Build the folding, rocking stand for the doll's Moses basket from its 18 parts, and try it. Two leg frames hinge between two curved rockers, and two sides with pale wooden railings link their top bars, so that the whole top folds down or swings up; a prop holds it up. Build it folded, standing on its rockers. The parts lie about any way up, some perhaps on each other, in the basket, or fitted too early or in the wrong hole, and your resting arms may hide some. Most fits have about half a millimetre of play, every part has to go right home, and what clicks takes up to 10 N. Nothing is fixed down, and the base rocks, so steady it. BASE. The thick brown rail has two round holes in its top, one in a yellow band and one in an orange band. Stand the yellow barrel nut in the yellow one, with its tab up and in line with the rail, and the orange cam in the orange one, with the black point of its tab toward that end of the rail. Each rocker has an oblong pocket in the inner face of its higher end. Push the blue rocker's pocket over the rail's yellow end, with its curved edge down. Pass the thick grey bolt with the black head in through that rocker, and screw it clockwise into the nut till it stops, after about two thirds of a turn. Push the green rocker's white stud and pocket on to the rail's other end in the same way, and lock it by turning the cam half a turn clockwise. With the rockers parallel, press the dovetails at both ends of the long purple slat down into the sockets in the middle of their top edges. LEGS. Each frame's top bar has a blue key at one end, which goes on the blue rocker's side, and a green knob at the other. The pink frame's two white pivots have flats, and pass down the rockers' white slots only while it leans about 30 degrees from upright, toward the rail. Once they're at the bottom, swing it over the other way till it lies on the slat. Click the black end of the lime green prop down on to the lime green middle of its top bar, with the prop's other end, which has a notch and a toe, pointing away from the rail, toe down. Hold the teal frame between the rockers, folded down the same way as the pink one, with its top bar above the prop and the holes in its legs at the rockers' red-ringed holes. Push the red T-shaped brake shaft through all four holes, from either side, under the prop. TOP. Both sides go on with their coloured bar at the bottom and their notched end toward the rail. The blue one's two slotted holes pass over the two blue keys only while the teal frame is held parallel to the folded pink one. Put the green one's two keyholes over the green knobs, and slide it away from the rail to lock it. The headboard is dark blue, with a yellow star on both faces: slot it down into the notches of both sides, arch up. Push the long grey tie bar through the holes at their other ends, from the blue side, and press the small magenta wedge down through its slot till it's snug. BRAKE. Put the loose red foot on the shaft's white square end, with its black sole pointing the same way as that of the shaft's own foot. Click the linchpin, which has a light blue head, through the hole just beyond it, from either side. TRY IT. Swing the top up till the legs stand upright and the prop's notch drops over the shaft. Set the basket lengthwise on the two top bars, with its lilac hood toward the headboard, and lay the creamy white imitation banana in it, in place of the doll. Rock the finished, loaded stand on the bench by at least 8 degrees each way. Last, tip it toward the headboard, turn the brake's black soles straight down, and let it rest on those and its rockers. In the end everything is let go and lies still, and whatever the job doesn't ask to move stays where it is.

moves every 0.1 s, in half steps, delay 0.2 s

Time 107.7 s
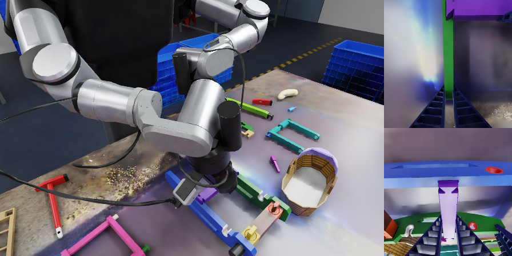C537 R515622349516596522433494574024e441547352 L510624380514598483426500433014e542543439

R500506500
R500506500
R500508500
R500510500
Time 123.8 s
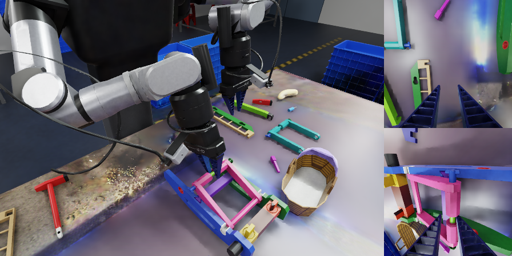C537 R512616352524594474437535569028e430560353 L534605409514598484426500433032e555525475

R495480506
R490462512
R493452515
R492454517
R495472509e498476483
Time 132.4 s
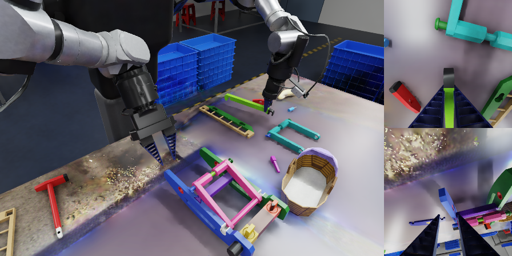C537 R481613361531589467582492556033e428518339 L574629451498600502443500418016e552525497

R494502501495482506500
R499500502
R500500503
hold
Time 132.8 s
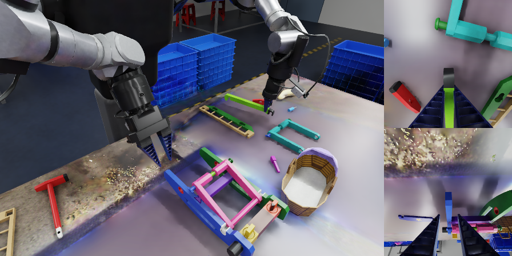C537 R479614362531589467574499567033e427518339 L574629451498600502443500418016e552525497

hold
L485482477498502499490
L469462455497504497490
L449454423494508495490
L435458409495508493490
L422464396492510494490
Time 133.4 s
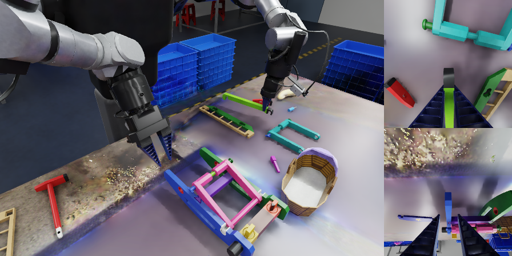C537 R479614362531589468574499568033e427518339 L570625445499600501443500418016e552524495

L422466396492510494490
L422468399494510495490e509544443
L422470396492510494490e507552431
L423474395491510495490
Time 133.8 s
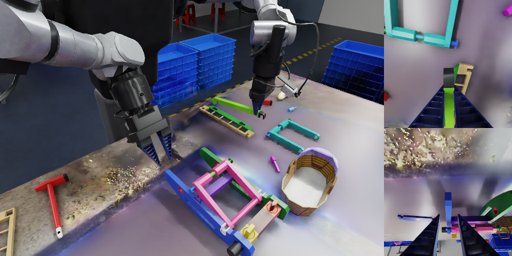C537 R479614362531589468574499568033e427518339 L556617425504600497439500421016e554527487

L422476396494510495490
L423478397492508494490
L423480397492510494490
L426482400495508493490
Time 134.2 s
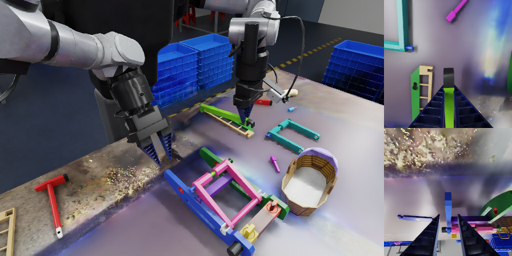C537 R479614362531589468574499568033e427518339 L540612404508599491435499424016e554535470

L426484397495508493490
L426488397493508492490
L426490400493506492490
L425494399495508493490
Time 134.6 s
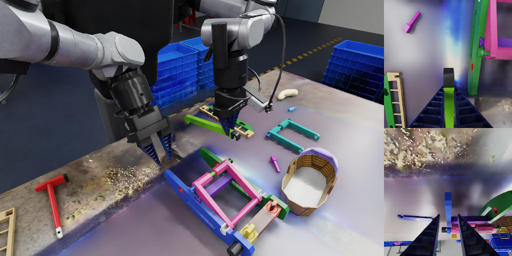C537 R479614362531589468574499568033e427518339 L523608380513598485430499429016e546539445

L428498398495508493490
L443510421497504495490
L460518445498502496490
L483516473
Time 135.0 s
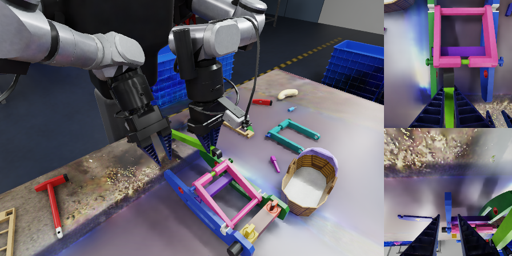C537 R479614362531589468574499568033e427518339 L510607363516597481427499432016e536540429

L495506491
hold
hold
hold
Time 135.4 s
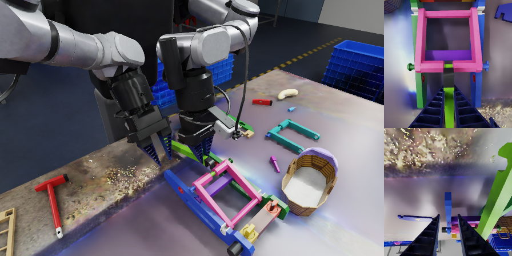C537 R479614362531589468574499568033e427519339 L506609358517597481426500432016e530540424

R508524491498500499500
R517546483
R511552480
R509540482
R504526488
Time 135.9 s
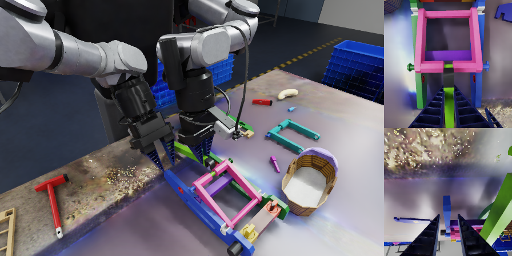C537 R482620360532589467573499568033e428522339 L506609358517597481426500432016e530540424

R502516491
R500508497499502502467
R500504497499502502467
R498502499500502500480
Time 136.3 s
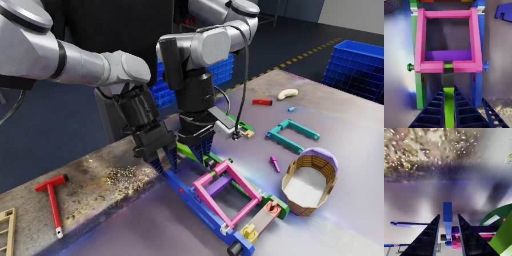C537 R483624358532589467573499568027e428525340 L506609358517597481426500432016e530540424

R501502498500500500487
R501502498500500500487
R501500498500500500487
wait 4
L500502500
L501506498497502500490
L503508500
L503510503
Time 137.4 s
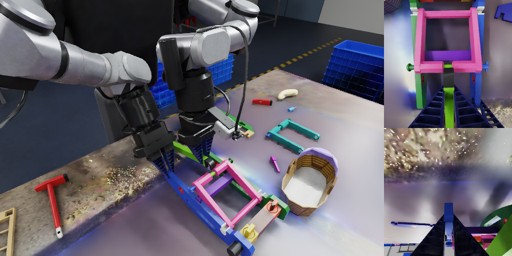C537 R483624358531589466574500568014e429525340 L506609357517596480426500433016e530540424

L503508503e503490500
L503508503e503488500
L507506501
L504506501
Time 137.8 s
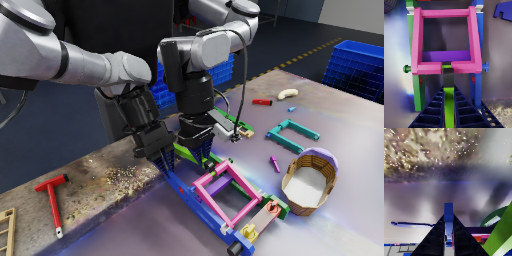C537 R483624358531589466574500568014e429525340 L506611357517596479425499434016e531540424

L503506500
L503508500
L502508501
L500508503
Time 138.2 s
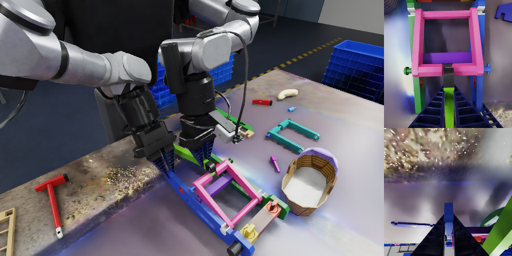C537 R483624358531589466574500568014e429525340 L507612357517596479426499433016e531540424

L502510501
L502508501
L502508501
L500508500
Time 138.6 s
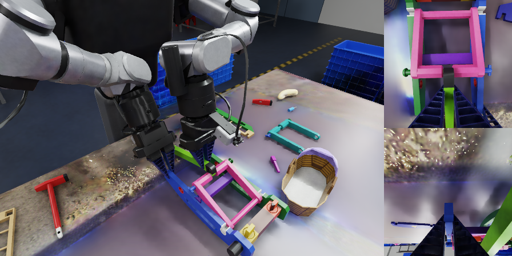C537 R483624358531589466574500568014e429525340 L507613357517596479426499433016e531540424

L500510500
L500500500
hold
hold
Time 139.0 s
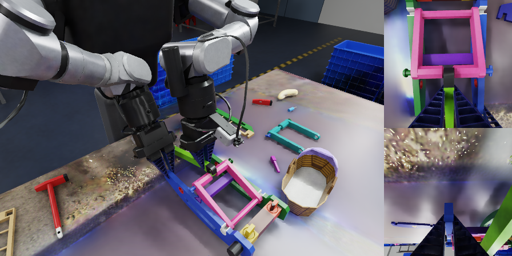C537 R483624358531589466574500568014e429525340 L507613357517596479426499433016e531540424

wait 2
L499502502
L499504504
L499504504
L499504504
L499502504
L499502504
L502502504
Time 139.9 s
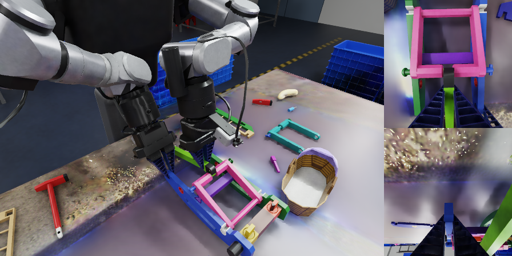C537 R483624358531589466574500568014e429525340 L507613357517596479425499433016e531540424

L503506503
L503508503
L503510500
L503510500
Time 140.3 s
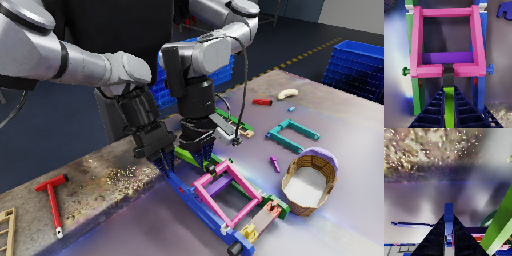C537 R483624358531589466574500568014e429525340 L507614357517596479425499433016e531540424

L503508500
L503508500
L502510501
L502510501
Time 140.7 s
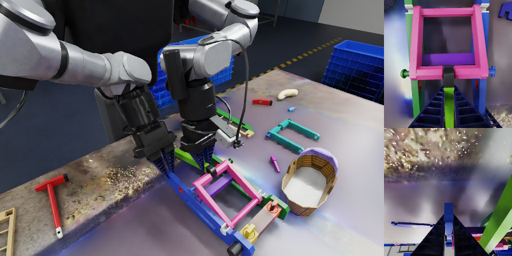C537 R483624358531589466574500568014e429525340 L507615357517596479426499433016e531541424

L502510501
L503510500
L503510500
L502510501
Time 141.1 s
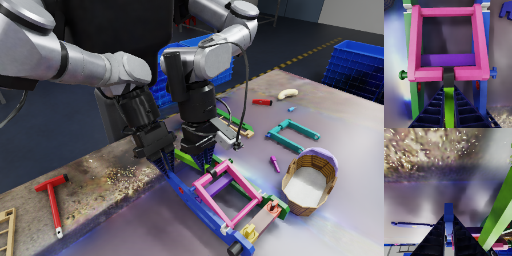C537 R483624358531589466574500568014e429525340 L508616356517596479426499433016e530542424

L502510501
L502510501
L502508501
L502504501
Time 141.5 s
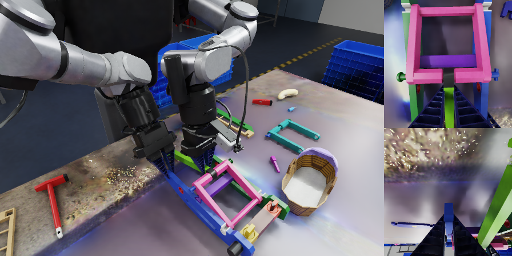C537 R483624358531589466574500568014e429525340 L508617356517596479426499433016e530542424

L502504501
L500504503
L500504503
L502504501
L502504501
L500504503
L500504503
R500500500500500500520 L502504501501500498516
R500500500500500500520 L502504501501500498516
R498500499500500500516 L499504502500500500514
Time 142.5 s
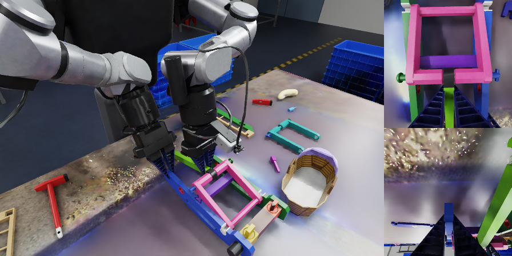C537 R483624358531589466574500568017e429525340 L508618356517596479426499433017e530542424

L500500500
hold
hold
hold
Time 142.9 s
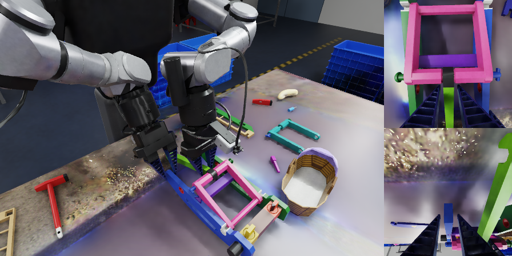C537 R483624358532589467573499568032e429524340 L508618356517596479425499433031e530542424

R492482507 L499480504
R485462516 L494460508
R488454521 L491454505
R491456518 L491458505
R497474510 L520478526498500499500
R502490504 L546496545497500497500
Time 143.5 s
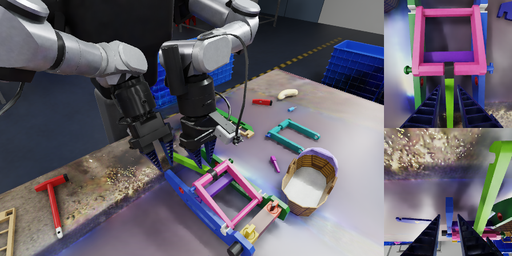C537 R480618361531589466574500568032e428521339 L507612358517596480426499433031e532540425

L573512569495500496500
L581514578495502496500
L588516586497502495500
L586516584494502495500
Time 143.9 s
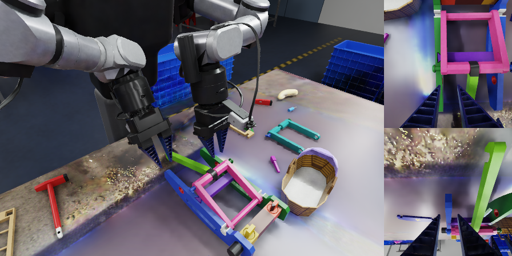C537 R480615362531589466573500568032e428519339 L518610368519595477426499433031e541539436

L586516587495502496500e541504618
L586516587495502496500e530502619
L585514583495500496500
L588514586497500495500
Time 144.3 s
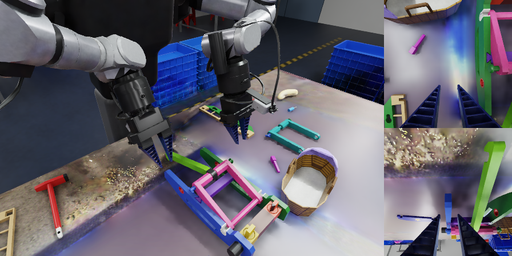C537 R480615362531589466573500568032e428519339 L540614387523593472425499434031e552537462

L587514583494500495500
L588514586494500495500e494472610
L589514587497500495500e487470600
L589516587495498496500
